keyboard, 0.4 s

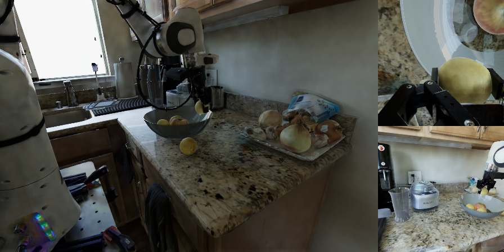R 41 204 719, 12 99 8, -45 -2 89, 64. Camera 333, -2 36 93, 100 5 0

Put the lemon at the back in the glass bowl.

> a18 f36 w34 i1 e9 j1 x40
